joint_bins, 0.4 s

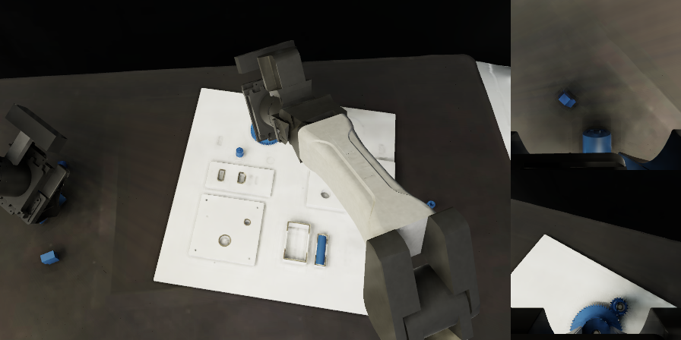R joints 17 139 116 -25 0 0, 570 -73 32, 64 20 -75, 30 -95 0, 29. L joints 12 124 98 -49 19 51, 444 322 26, 30 -27 -91, -66 -75 1, 53. Camera 154 -14 735, 42 -4 -91, -7 -100 1

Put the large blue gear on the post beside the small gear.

128 127 127 128 129 128 147 128 128 128 128 128 128 181
